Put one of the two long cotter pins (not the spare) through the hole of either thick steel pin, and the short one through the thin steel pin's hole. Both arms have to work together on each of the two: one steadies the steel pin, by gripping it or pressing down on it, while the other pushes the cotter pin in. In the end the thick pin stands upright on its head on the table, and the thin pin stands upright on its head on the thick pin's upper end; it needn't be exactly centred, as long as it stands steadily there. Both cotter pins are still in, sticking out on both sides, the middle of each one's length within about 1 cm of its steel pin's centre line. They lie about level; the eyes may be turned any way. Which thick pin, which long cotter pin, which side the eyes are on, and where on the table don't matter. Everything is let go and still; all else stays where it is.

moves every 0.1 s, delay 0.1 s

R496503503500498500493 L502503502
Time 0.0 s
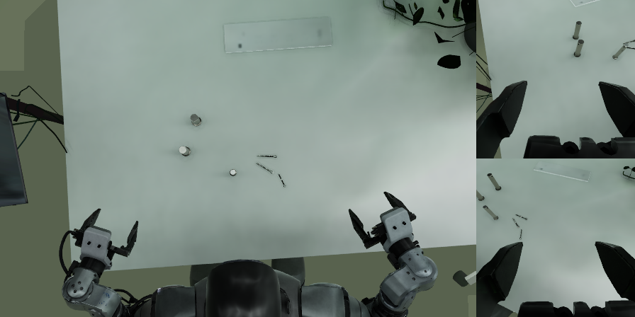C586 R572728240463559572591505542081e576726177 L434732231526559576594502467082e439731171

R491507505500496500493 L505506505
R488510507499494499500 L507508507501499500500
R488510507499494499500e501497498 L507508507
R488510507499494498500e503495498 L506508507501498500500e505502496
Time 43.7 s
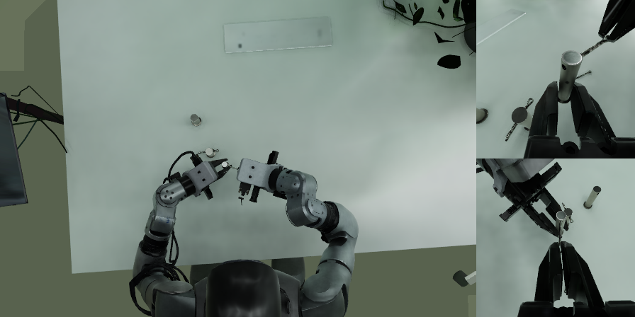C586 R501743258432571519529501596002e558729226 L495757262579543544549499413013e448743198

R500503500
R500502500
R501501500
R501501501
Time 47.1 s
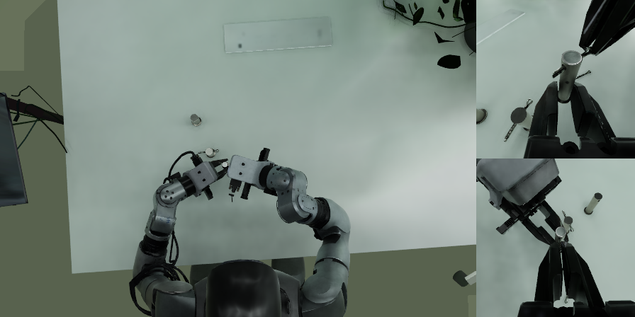C586 R496743259432571519529501596002e553729228 L495757262579543544549499413013e448743198

R497500501
hold
hold
hold
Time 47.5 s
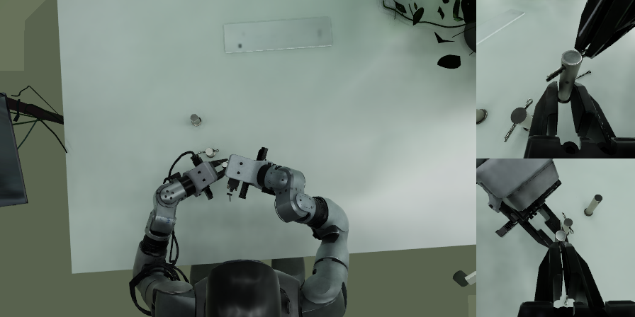C586 R495743260433571519529501596002e552729229 L495757262579543544549499413013e448743198

hold
R500500500500499500516
R500500500500499500516
R500500500501499500512
hold
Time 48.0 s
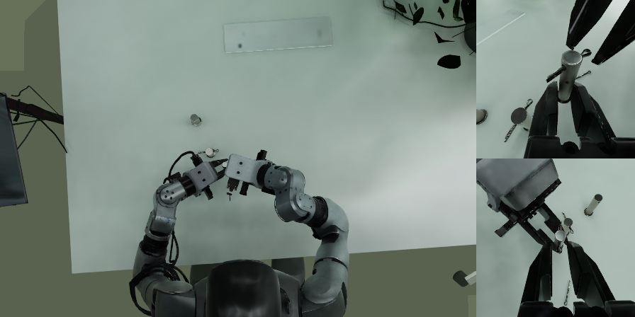C586 R495743260433571519528501596016e552729229 L495757262579543544549499413013e448743198

hold
hold
hold
R503497499
R505494498
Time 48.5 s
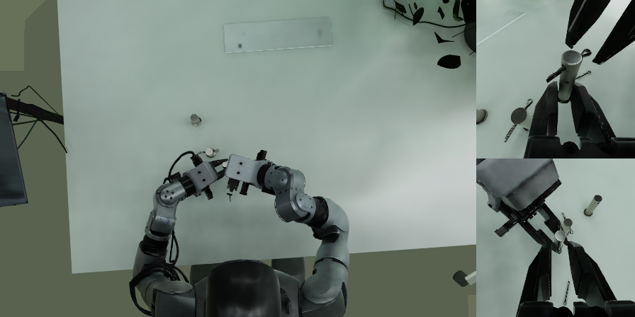C586 R496743260433571520528500596016e553728229 L495757262579543544549499413013e448743198

R507492497 L496501504
R507491498 L491501508
R506492499 L488501510
R506492499 L487502509
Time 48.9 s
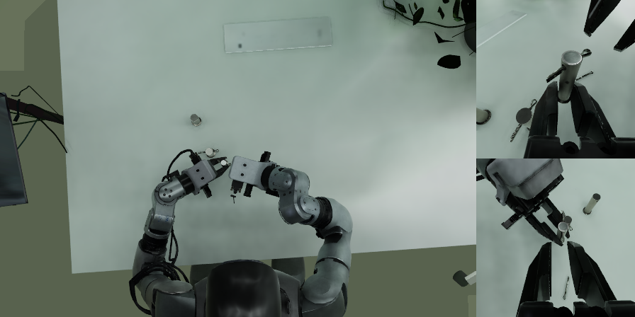C586 R498741259433572520528500596016e554727229 L493756264579543544549500413013e448742199

R503494500 L492501505
R504495500 L493501505
R505495500 L492500506
R506494499 L491501508
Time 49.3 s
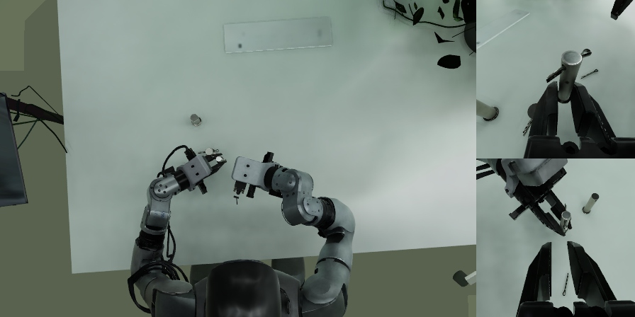C586 R499740258433571520528500596016e556726229 L491757266579543544549500413013e447742201

R506495499 L491501507
R506495499 L492501506
R506496500 L492501505
R505497500 L492501505
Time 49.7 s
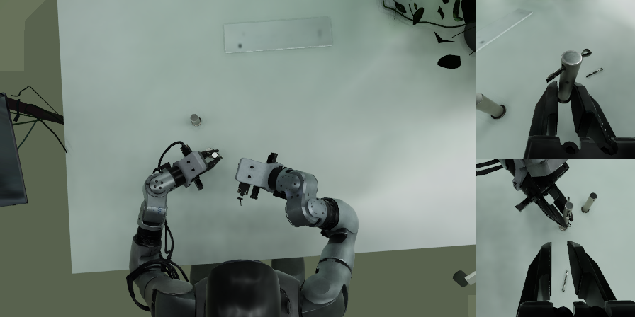C586 R501738258433571520527499596016e557726229 L488757268579543544549499413013e446741202

R504497500 L493500505
R504498499 L494500505
R504498499 L495501504
R505498500 L495502503
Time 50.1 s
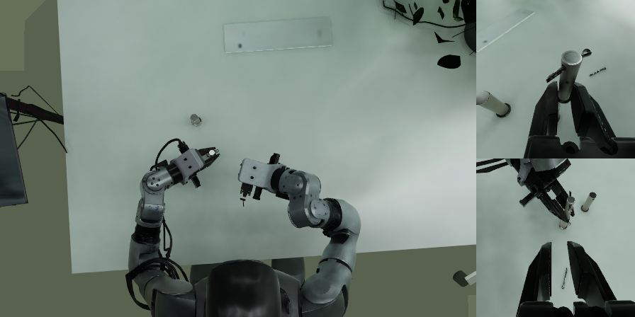C586 R502737257433571520527499596016e558725229 L487757269579543544549499413013e446741203

R505498500 L495501503
R505498500 L495501503
R504498500 L495501503
R505498500 L495501503
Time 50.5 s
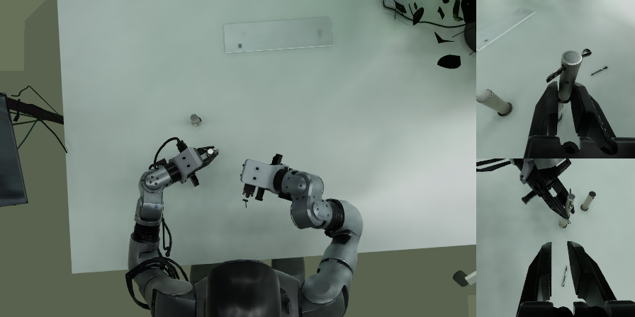C586 R503737257433571520527499596016e559725229 L486758270579543544549499413013e446740204

R505498500 L495501503
R505498500 L495502503
R504498500 L495502503
R505498500 L495502504
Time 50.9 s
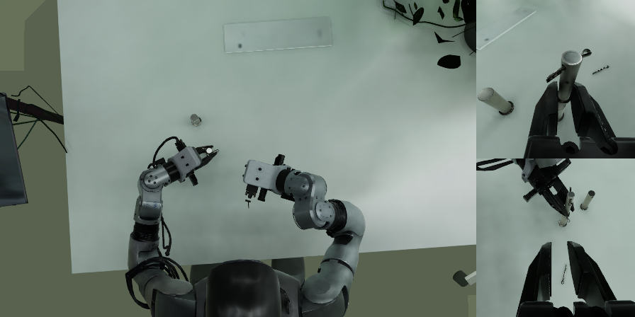C586 R505736257433571520527499596016e560724228 L486758270579543544549499413013e446740204

R505498500 L495501504
R504499500 L495501503
Re504496501 L496501502
Re504496501 L496500501
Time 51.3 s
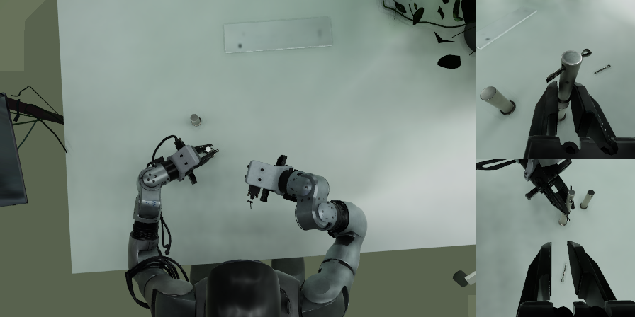C586 R506736256433571519527500596016e561724228 L485758271579543544549499413013e446740204

L497500501
R500498502 L497500501
R500499502 L498500501
R500499502
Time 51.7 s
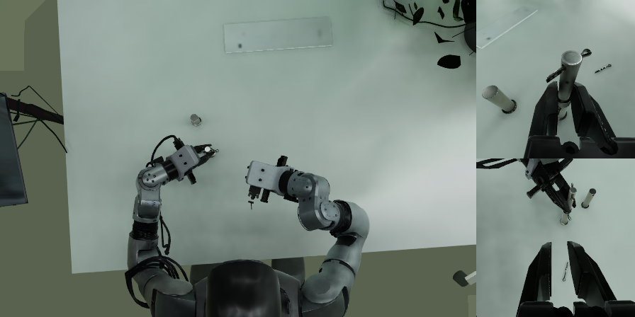C586 R506736256432571519527501596016e562723228 L484758271579543544549499413013e446740204

hold
hold
hold
hold
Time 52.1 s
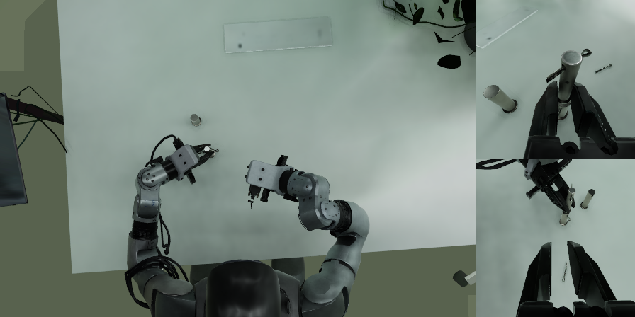C586 R506736256432571519528501596016e562723228 L484758271579543544549499413013e446740205

L500502500
L500504499
L500505499
L500506499
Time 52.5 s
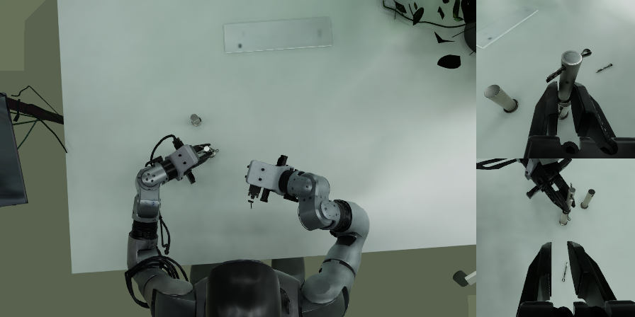C586 R506736256432571519528500596016e562723228 L484759271579543544549500413013e446740205

L501507499
L502507498
L502506497
L502505497
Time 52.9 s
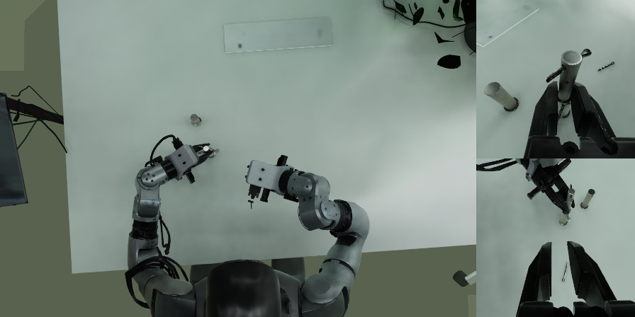C586 R506736256432571519528500596016e562723228 L483760272579543545549500413013e446740204

L502504498
L502504498
L502504498499500500520
L502504498498500500520
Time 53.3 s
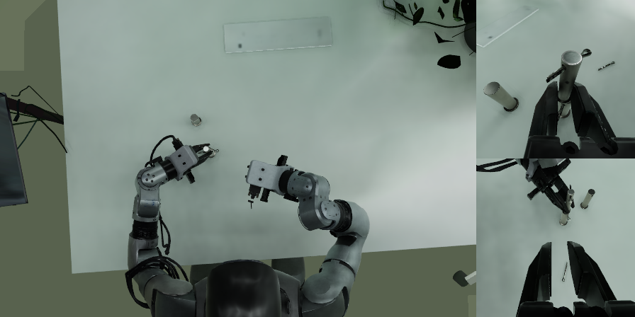C586 R506736256432571519528500596016e562723228 L484760271579543544549500413023e446740204

L501503498498500500517
L500502498
L500500499
hold
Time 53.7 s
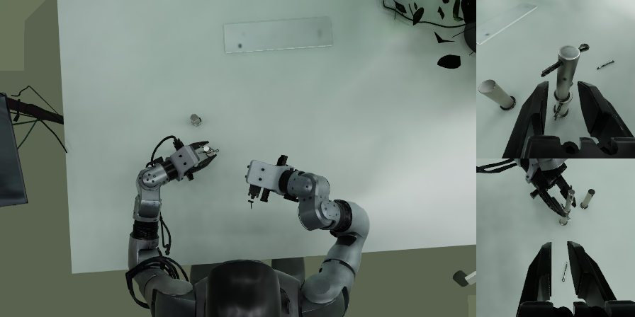C586 R506736256432571519528500596016e562723228 L484761271579543544549499413033e446740204

hold
L497498499
L494498497
L490497495
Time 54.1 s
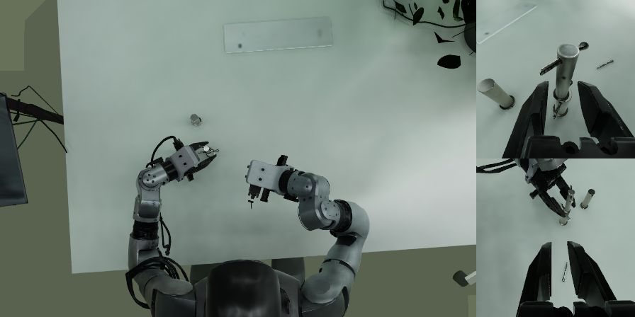C586 R506736256432571519528500596016e562723228 L483762270578544544549499413033e446740203

L489496494
L489495495
L492495497
L493495497
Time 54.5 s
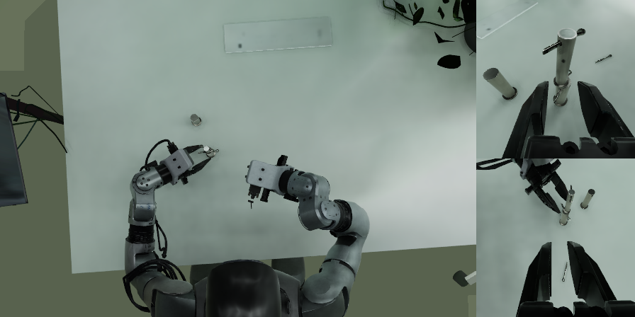C586 R506736256432571519528500596016e562723228 L480761269578544544549499413033e444740201

L493495496
L492495496
L493495497
L494495497
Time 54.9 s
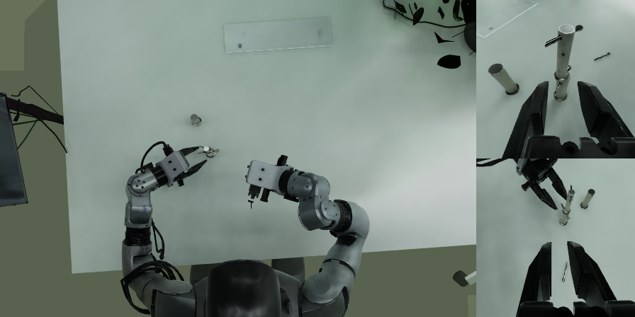C586 R506736256432571519528500596016e562723228 L477760267578544544549499413033e443739200

L494495497
L494495497
L495496498
L496496498
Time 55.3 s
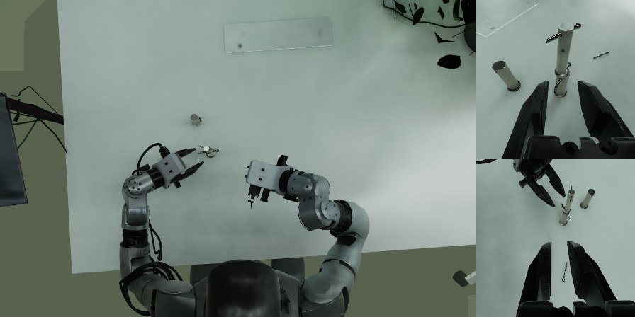C586 R506736256432571519528500596016e562723228 L476760266578544544549499413033e442739199

L496496498
L496496498
L496496498
L496496498
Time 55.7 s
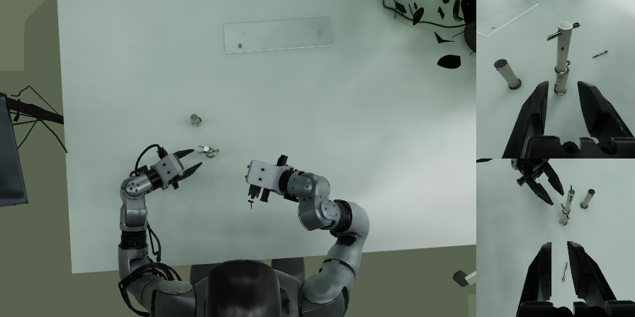C586 R506736256432571519528500596016e562723228 L475759266578544544549499413033e442739199

L496496498
L496496498
L495496498
L495496498
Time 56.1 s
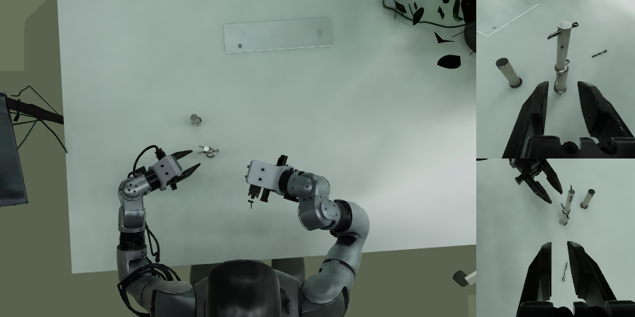C586 R506736256432571519528500596016e562723228 L474759265578544544549499413033e441738198

L495496498
L496496498
L497496499
L498497499
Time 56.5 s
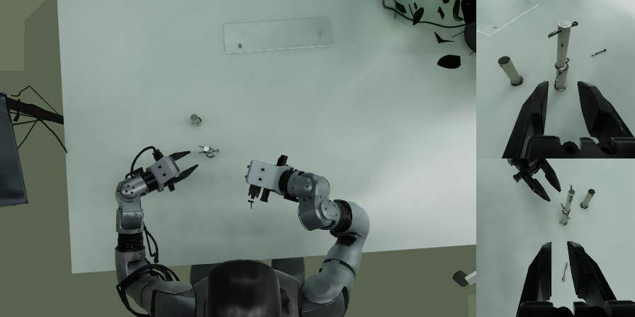C586 R506736256432571519528500596016e562723228 L473758265578544544549499413033e441738197

L498498499
L498498499
L499497500
L499498500
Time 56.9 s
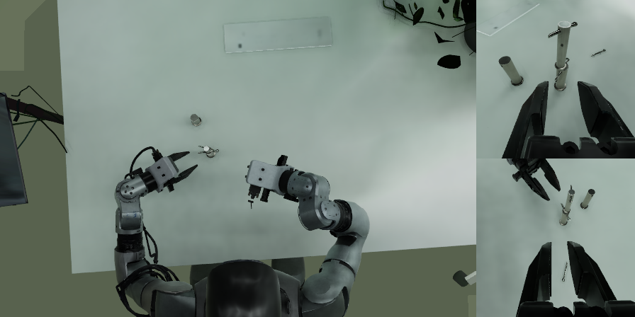C586 R506736256432571519528500596016e562723228 L472758264579544544549499413033e441738197

hold
hold
hold
hold
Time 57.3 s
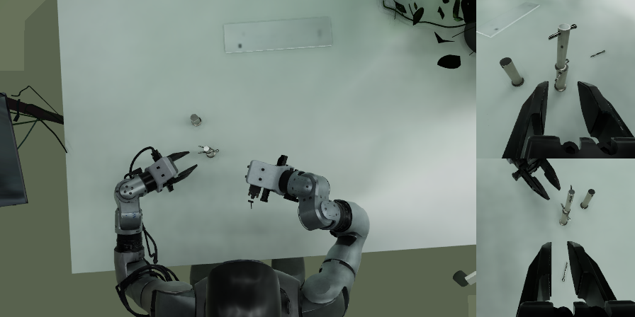C586 R506736256432571519528500596016e562723228 L472758264579543544549499413033e440738197

hold
hold
hold
hold
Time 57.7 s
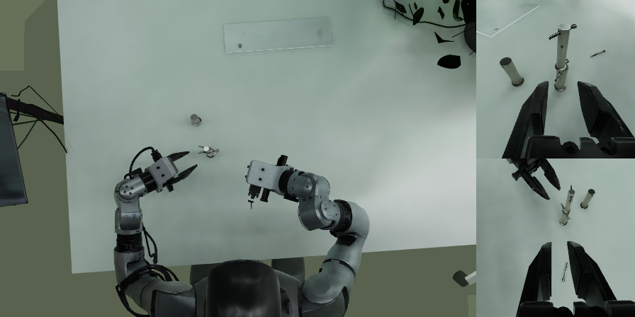C586 R506736256432571519528500596016e562723228 L472758264579543544549499413033e440738197

hold
hold
hold
hold
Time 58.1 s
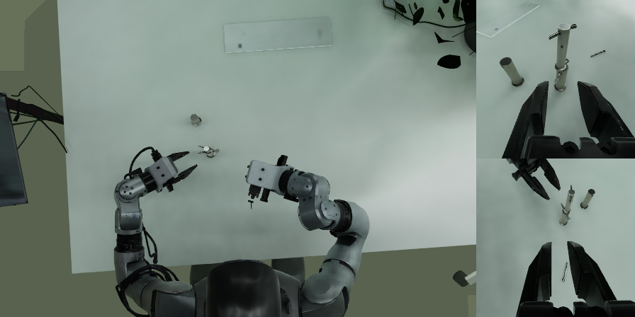C586 R506736256432571519528500596016e562723228 L472758264579543544549499413033e440738197

hold
hold
hold
hold
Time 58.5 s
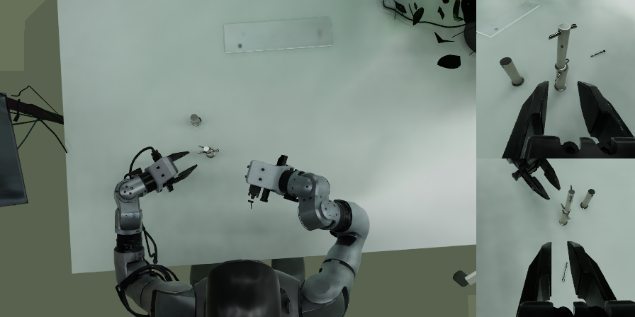C586 R506736256432571519528500596016e562723228 L472758264579543544549499413033e440738197

done
